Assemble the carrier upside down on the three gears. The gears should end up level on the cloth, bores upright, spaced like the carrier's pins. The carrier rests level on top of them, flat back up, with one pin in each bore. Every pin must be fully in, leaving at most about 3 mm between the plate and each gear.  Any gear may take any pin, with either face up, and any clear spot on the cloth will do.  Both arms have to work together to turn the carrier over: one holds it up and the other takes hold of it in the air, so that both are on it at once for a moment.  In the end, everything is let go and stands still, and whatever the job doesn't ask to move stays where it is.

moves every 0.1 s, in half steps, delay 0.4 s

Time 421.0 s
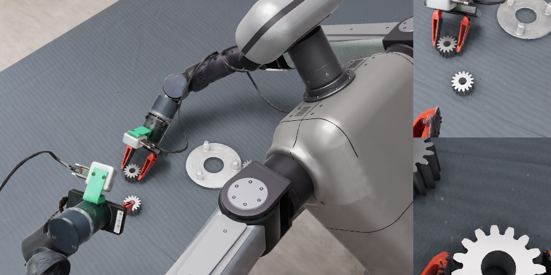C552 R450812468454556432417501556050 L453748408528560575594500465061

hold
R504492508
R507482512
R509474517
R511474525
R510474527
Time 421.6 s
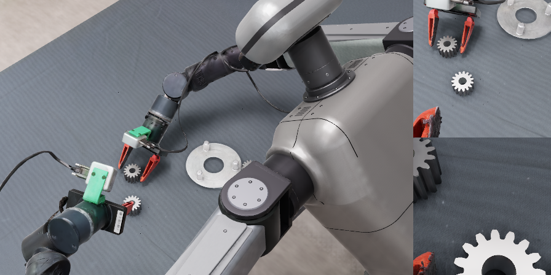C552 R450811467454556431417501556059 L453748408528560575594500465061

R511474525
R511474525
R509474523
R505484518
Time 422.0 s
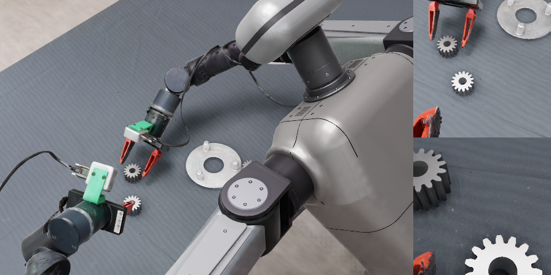C552 R451806468454556431417502556059 L453748408528560575594500465061

R503494512
R502500506
hold
hold
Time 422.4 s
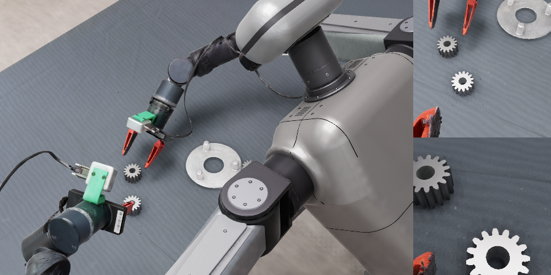C552 R453802471454556431417501556059 L453748408528560575594500465061

R515498521
R550488571
R597472632502502498500
R634458678504506496500
R651446689504508498500
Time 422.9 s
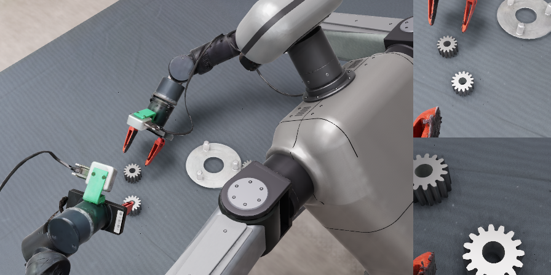C552 R453801472454556431417501556059 L453748408528560575594500465061

R643444661504508500500
R604458610502508500500
R553480559502506500500
R517494519
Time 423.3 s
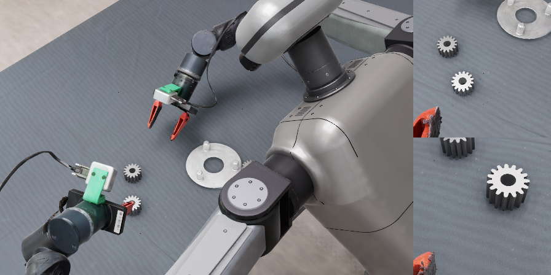C552 R471794491456555429416501554059 L453748408528560575594500465061

hold
hold
hold
hold
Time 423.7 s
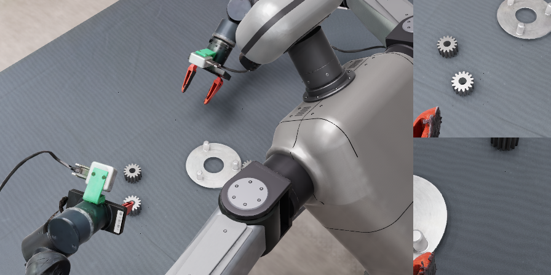C552 R488788509453556432418500557059 L453748408528560575594500465061

L498502502
L496508508498506502500
L493520518496512502500
L492530530494520502500
L494540540492526502500
L495550552492532502500
L500558562492538502500
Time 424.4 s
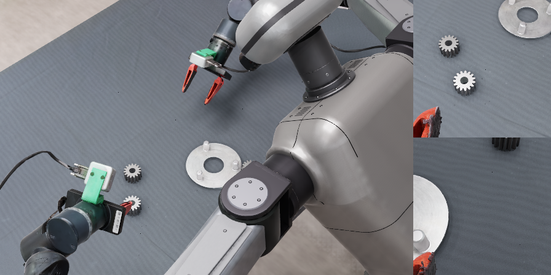C552 R488788509453556432418500557059 L452749409528561574593501464061

L510566573490542501500
L521572583492546500500
L535576592494550500500
L548580597494550498500
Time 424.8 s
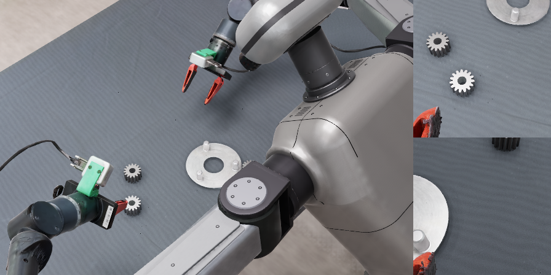C552 R488788509453556432418500557059 L450757416539565565586500448061

L564580602494552496500
L582580603496554494500
L598576604498556494500
L612572599500556492500
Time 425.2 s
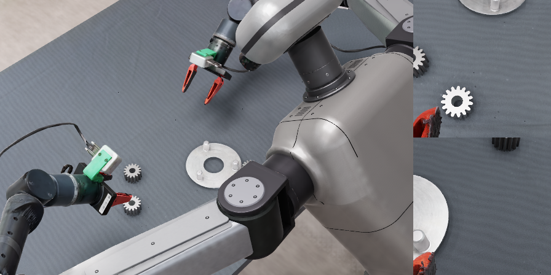C552 R488788509453556432418500557059 L452771430555568548567498425061

L625564593501554490500
L635556584503550490500
L640544576505548488500
L639536564505546488500
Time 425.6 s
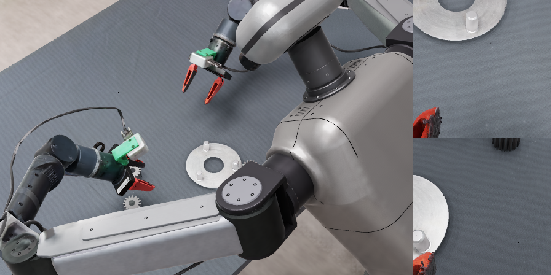C552 R488788509453556432418500557059 L465786449570567524537495407061

L633526554503540488500
L626518543503536488500
L610512534505532490500
L593506525504524492500
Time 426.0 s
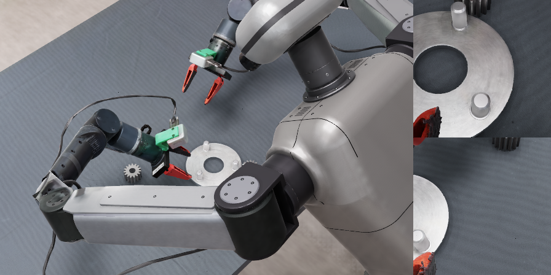C552 R488788509453556432418500557059 L488797463578563501505496400061

L569502516502518494500
L542500508502512496500
L518500503
L504500500
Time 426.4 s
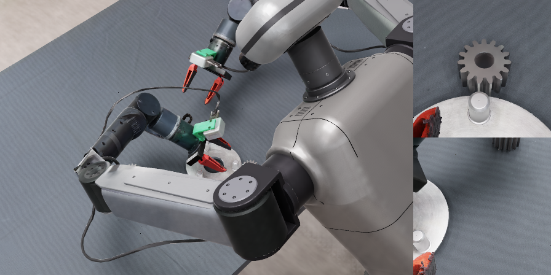C552 R488788509453556432418500557059 L510800471581557485482499402061

hold
hold
hold
L506512496
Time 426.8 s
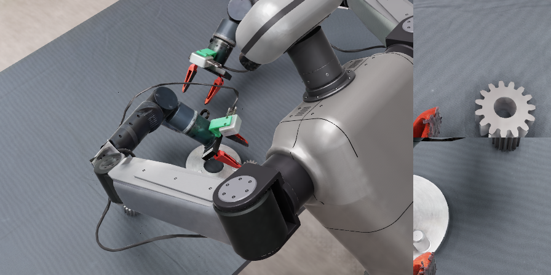C552 R488788509453556432418500557059 L517800473581556481476501403061

L514520493
L521524491
L524522493
L522518497
L520518497
L518522499
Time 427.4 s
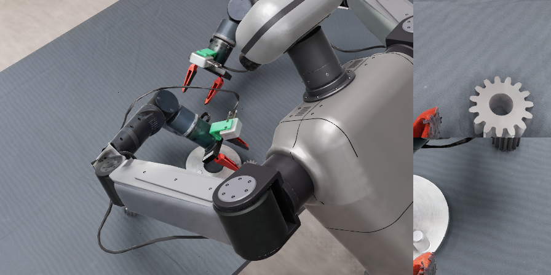C552 R488788509453556432418500557059 L518803472580556480476500403061

L516526499
L512518501
L510512501
L508512502
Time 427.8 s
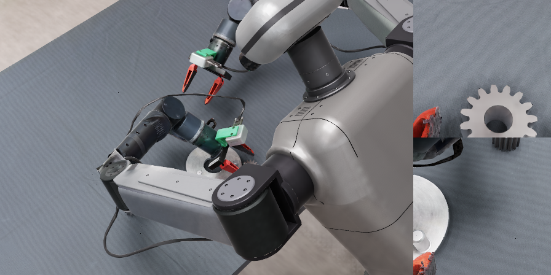C552 R488788509453556432418500557059 L521807471580556480475500403061

L508508502500500500460
L506502502500500500460
L504500502500500500460
L502500502500500500460
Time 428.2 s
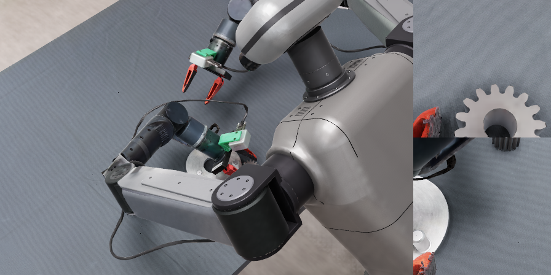C552 R488788509453556432418500557059 L523811470580556480475500403061

L502498502500500500460
L502500502500500500460
L502488502
L502476502
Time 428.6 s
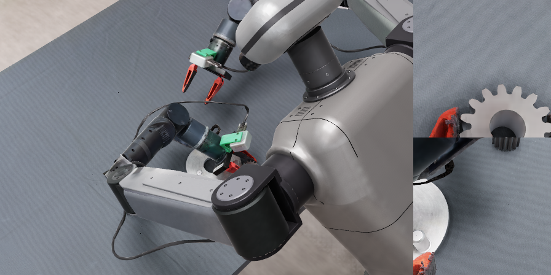C552 R488788509453556432418500557059 L523811470581556480476500403042

L500468500
L498464500
L498460504
L498460502
L498460502
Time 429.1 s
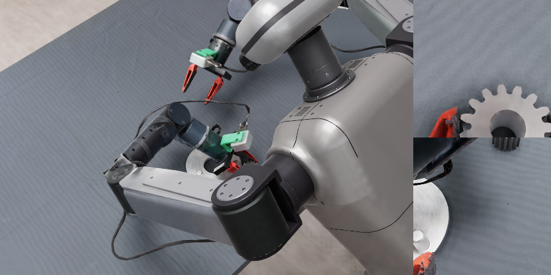C552 R488788509453556432418500557059 L524811470580556479475499403042

L498462502
L498472502
L500484502
L502490502
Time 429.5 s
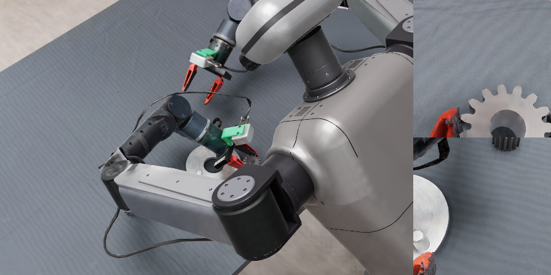C552 R488788509453556432418500557059 L524804470580556479475499403042

L502492500
L500492500
L500492500
L502492500
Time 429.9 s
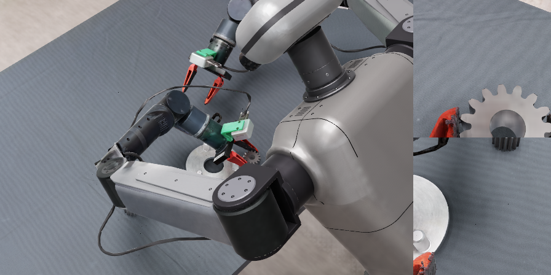C552 R488788509453556432418500557059 L524801470580557479475500403042

L500494502
L500496502
hold
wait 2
L478494499500496500490
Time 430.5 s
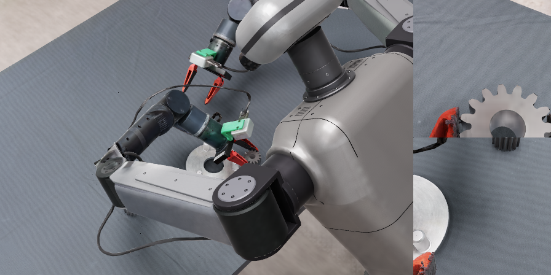C552 R488788509453556432418500557059 L524800470580556479475500403042

L430478492500484500490
L371458482500472502490
L331444474500462504490
L337440471500462504490
L387454475500474502490
L447480487500488502490
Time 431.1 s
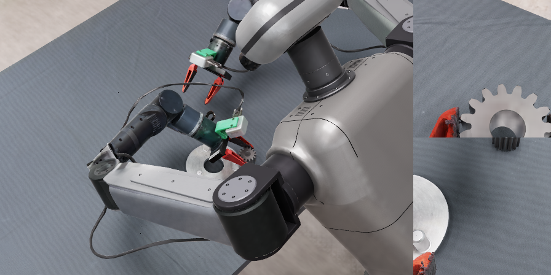C552 R488788509453556432418500557059 L518796470582555484481501402042

L492496496
L504500498
hold
hold
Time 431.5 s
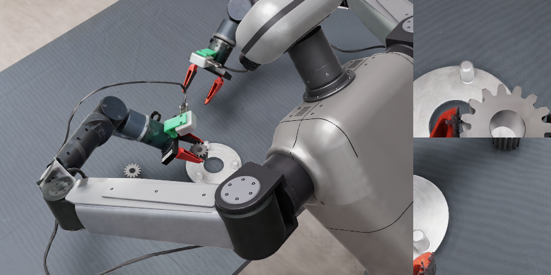C552 R488788509453556432418500557059 L492787465583556501502500400042

hold
L488506501500496500490
L454520505498488500490
L405534507496478498490
L358548500494468500490
L327554482494460500490
L316554465496458500490
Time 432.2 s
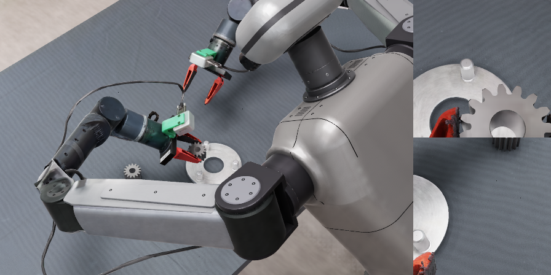C552 R488788509453556432418500557059 L491787465583556503503501400042

L321548448498458500490
L339538441500462502490
L373526443500470504490
L420514457498480502490
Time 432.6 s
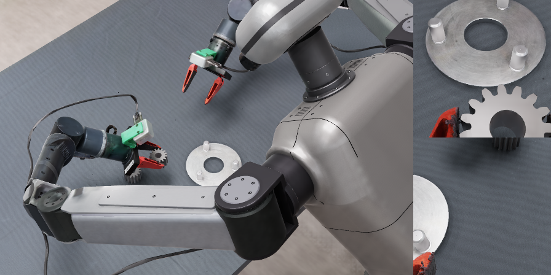C552 R488788509453556432418500557059 L464795466581555520524500403042

L469504478498492500490
L498500496
L504498498
hold
